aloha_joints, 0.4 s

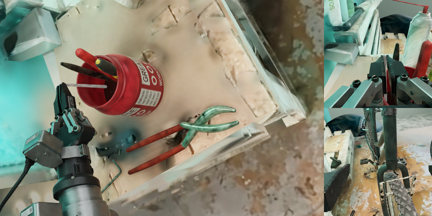R joints -100 62 72 132 41 -32 -25, 423 -333 230, 92 26 -28, 26 -97 -3, 100. L joints 72 -30 -21 -124 -69 2 -61, 521 444 201, 86 44 -27, 48 -87 10, 4. Camera 457 -8 689, 5 47 -88, 1 -88 -47
[1.251, -0.524, -0.362, -2.169, -1.208, 0.036, -1.067, 0.04, -1.741, 1.084, 1.254, 2.306, 0.723, -0.553, -0.438, 1.00]

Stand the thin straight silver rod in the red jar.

[1.262, -0.553, -0.334, -2.136, -1.167, 0.014, -1.044, 0.00, -1.741, 1.084, 1.254, 2.306, 0.723, -0.553, -0.438, 1.00]
